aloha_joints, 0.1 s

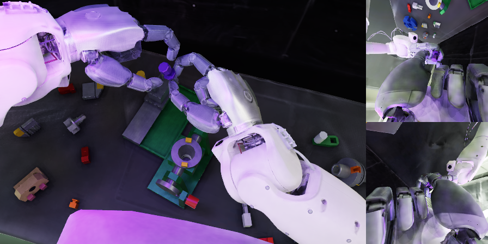R joints 70 -39 11 111 -81 -28 -25, 459 88 330, 22 93 -29, -97 18 -18, 8, tips -39 -85 194, -37 -99 194, -21 -75 99, -2 -79 92, 15 -87 82. L joints 59 -60 52 114 -85 34 -9, 449 103 368, 8 -56 -82, 95 -20 23, 35, tips -48 75 198, -46 120 199, -20 75 102, 0 77 96, 19 83 84. Camera 187 3 796, 38 9 -92, 24 -97 0
[1.026, -1.054, 0.900, 1.992, -1.488, 0.601, -0.164, 0.37, -0.048, 0.075, 0.198, -0.046, 0.120, 0.199, -0.020, 0.075, 0.102, 0.000, 0.077, 0.096, 0.019, 0.083, 0.084, 1.214, -0.681, 0.197, 1.934, -1.410, -0.497, -0.440, 0.08, -0.039, -0.085, 0.194, -0.037, -0.099, 0.194, -0.021, -0.075, 0.099, -0.002, -0.079, 0.092, 0.015, -0.087, 0.082]

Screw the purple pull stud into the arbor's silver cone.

[1.025, -1.048, 0.896, 1.989, -1.495, 0.596, -0.164, 0.39, -0.048, 0.075, 0.198, -0.046, 0.119, 0.199, -0.020, 0.075, 0.102, 0.000, 0.077, 0.095, 0.019, 0.083, 0.084, 1.214, -0.681, 0.197, 1.934, -1.410, -0.497, -0.440, 0.00, -0.039, -0.085, 0.194, -0.037, -0.099, 0.194, -0.021, -0.075, 0.099, -0.002, -0.079, 0.093, 0.015, -0.087, 0.082]
